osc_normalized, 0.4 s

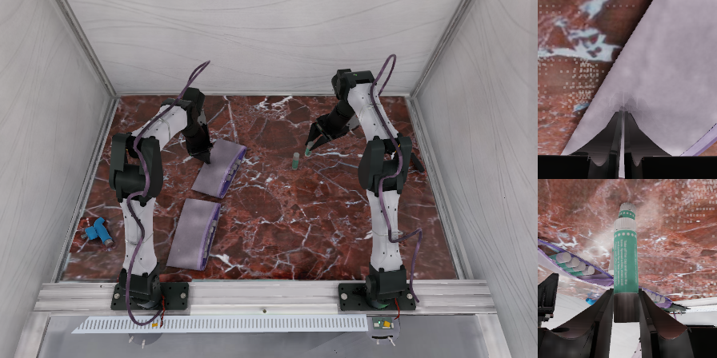R 432 -148 115, -8 35 -93, -82 -55 -14, 18. L 432 190 35, 17 -15 -97, 18 -97 18, 0. Camera -174 -3 941, 50 -1 -86, 0 -100 1

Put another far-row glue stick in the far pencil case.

[0.013, 0.167, 0.064, 0.006, -0.308, 0.282, 0.91, 0.000, 0.000, 0.000, 0.000, 0.000, 0.000, 1.00]
